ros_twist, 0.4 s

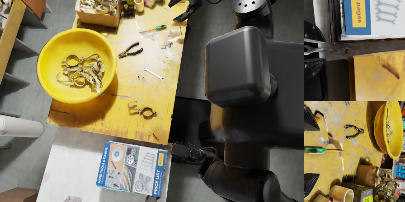R 231 -506 105, 75 33 -57, 40 -92 0, 82. L 108 175 -80, 46 -5 -88, -10 -99 0, 32. Camera 230 165 1047, 3 -20 -98, -99 -15 0

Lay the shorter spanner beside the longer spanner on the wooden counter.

right_twist: {linear: {x: -0.009, y: -0.002, z: 0.031}, angular: {x: 0.00, y: 0.00, z: 0.01}}
right_gripper: {position: 0.103}
left_twist: {linear: {x: 0.000, y: 0.000, z: 0.000}, angular: {x: 0.00, y: 0.00, z: 0.00}}
left_gripper: {position: 0.032}
